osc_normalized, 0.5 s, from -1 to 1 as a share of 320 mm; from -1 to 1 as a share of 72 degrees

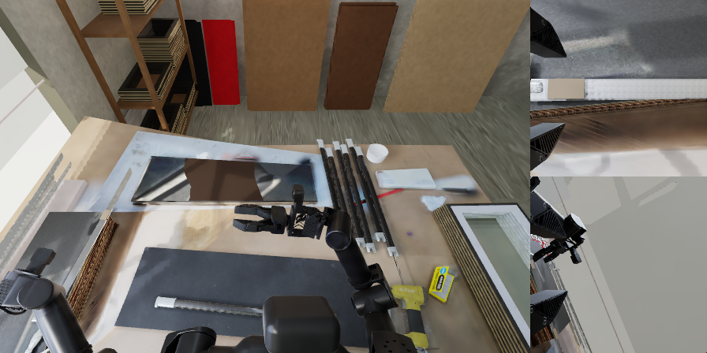R 397 172 465, -4 99 13, 92 9 -38, 61. L 197 829 184, 15 21 -97, -5 -97 -22, 75. Camera -45 55 1185, 65 3 -76, 5 -100 0

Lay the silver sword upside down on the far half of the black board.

[0.000, 0.000, 0.000, 0.000, 0.000, 0.000, -0.20, 0.005, 0.011, -0.021, -0.020, 0.030, 0.011, -0.23]
